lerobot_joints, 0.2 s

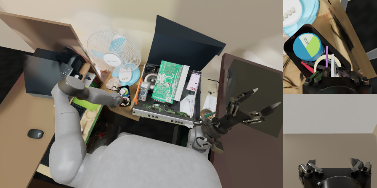R joints -76 81 37 139 8 27 23, 333 -345 620, 43 -33 84, -18 -94 -28, 88. L joints -10 -57 107 -77 -114 6 -17, 466 216 -179, 30 -12 -94, -36 -93 0, 20. Camera 100 -7 1028, 36 8 -93, 23 -97 0
{"right_j1.pos": -75.7, "right_j2.pos": 81.0, "right_j3.pos": 37.5, "right_j4.pos": 138.6, "right_j5.pos": 7.7, "right_j6.pos": 27.3, "right_j7.pos": 23.4, "right_grip.pos": 100, "left_j1.pos": -10.2, "left_j2.pos": -56.7, "left_j3.pos": 107.1, "left_j4.pos": -76.9, "left_j5.pos": -113.6, "left_j6.pos": 6.4, "left_j7.pos": -16.9, "left_grip.pos": 23}

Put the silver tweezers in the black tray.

{"right_j1.pos": -75.7, "right_j2.pos": 81.0, "right_j3.pos": 37.5, "right_j4.pos": 138.6, "right_j5.pos": 7.7, "right_j6.pos": 27.3, "right_j7.pos": 23.4, "right_grip.pos": 100, "left_j1.pos": -12.6, "left_j2.pos": -54.4, "left_j3.pos": 107.4, "left_j4.pos": -80.9, "left_j5.pos": -113.3, "left_j6.pos": 6.9, "left_j7.pos": -18.3, "left_grip.pos": 22}
